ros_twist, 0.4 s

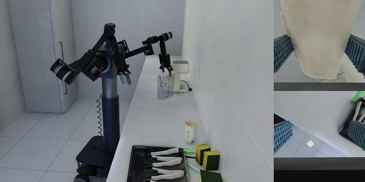R 354 -493 348, 31 -2 -95, 62 -75 22, 84. L 529 200 222, 15 20 -97, -81 58 -1, 69. Base. Camera 781 -1947 852, -23 91 -34, 97 24 0

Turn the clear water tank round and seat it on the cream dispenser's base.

right_twist: {linear: {x: 0.000, y: 0.000, z: 0.000}, angular: {x: 0.00, y: 0.00, z: 0.00}}
right_gripper: {position: 0.084}
left_twist: {linear: {x: -0.002, y: -0.001, z: 0.056}, angular: {x: -0.01, y: 0.01, z: 0.00}}
left_gripper: {position: 0.028}
cmd_vel: {linear: {x: 0.000, y: 0.000}, angular: {z: 0.000}}
